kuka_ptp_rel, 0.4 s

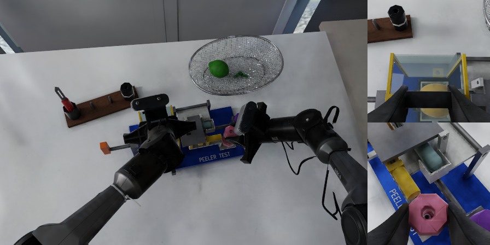R joints 4 106 -62 59 48 -105, 386 -144 122, 29 63 -72, 91 -41 1, 36. L joints -47 108 -87 35 53 -72, 399 50 185, 61 9 -79, 14 -99 0, 40. Camera 84 9 893, 41 -3 -91, -7 -100 0

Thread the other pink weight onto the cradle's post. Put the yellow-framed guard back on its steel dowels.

R: PTP_REL {A1 0.06, A2 -0.01, A3 0.48, A4 0.32, A5 -0.25, A6 -0.42}
R: GRIP(0.0)
L: PTP_REL {A1 -0.04, A2 0.59, A3 -0.39, A4 -0.09, A5 0.57, A6 0.27}
L: GRIP(0.0)
